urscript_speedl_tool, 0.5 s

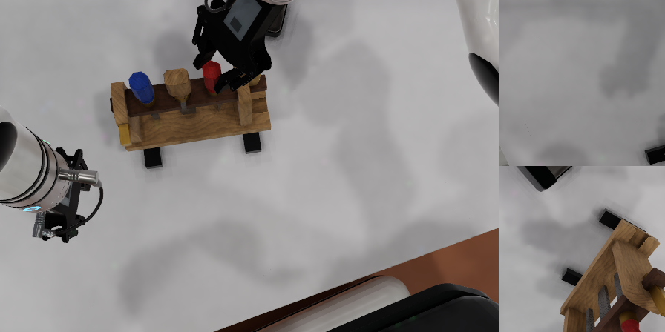R -37 686 230, -39 87 -31, 63 1 -78, 28. L -178 704 94, 0 100 0, 11 0 99, 29. Camera 923, 0 98 18, 100 0 0

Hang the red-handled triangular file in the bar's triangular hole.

speedl(in_tool([0.000, -0.001, -0.046, 0.00, 0.00, 0.00]), a=5) # right
rq_move(145) # right
speedl(in_tool([0.000, 0.000, 0.000, 0.00, 0.00, 0.00]), a=5) # left
rq_move(139) # left
